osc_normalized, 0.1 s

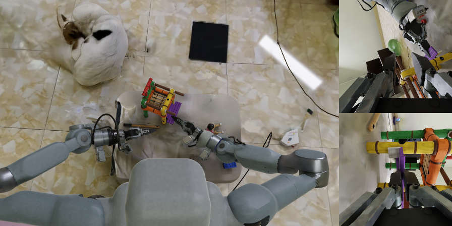R 435 -30 61, 61 79 -11, 5 10 99, 5. L 329 59 193, 23 -91 -34, 11 37 -92, 25. Camera -4 -2 1285, 35 -1 -94, -1 -100 0

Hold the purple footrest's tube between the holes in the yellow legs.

[0.003, 0.006, 0.002, 0.000, 0.000, 0.000, 1.00, 0.000, 0.000, 0.000, 0.000, 0.000, 0.000, 0.48]
